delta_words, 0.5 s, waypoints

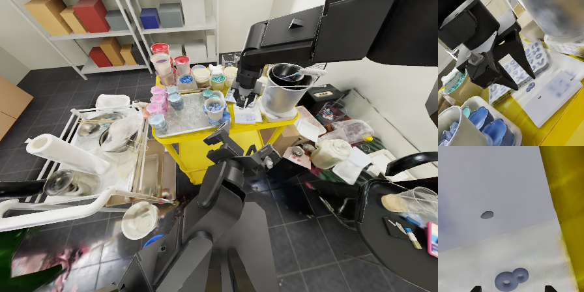R 97 379 406, -2 100 0, -95 -2 31, 31. L 54 277 179, 31 16 94, 71 62 -34, 99. Base. Camera 408, 0 88 48, 100 0 0

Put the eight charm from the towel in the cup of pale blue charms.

R right 1 down 10 near 1 tipaway 0 open 1 L right 0 B500500500
